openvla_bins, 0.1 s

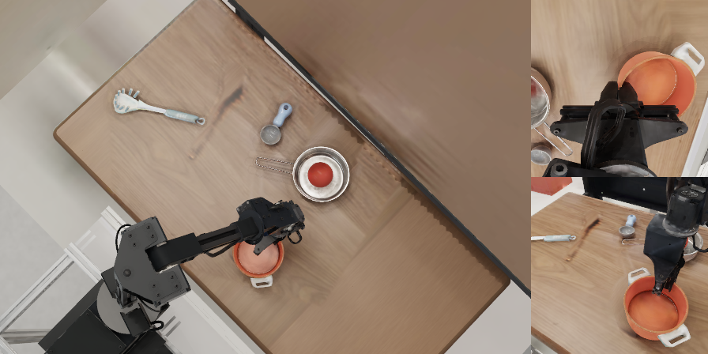R 16 97 1323, -6 23 97, -69 70 -21, 4. Camera 1372, 0 -18 -98

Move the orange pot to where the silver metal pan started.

131 132 128 128 128 128 0
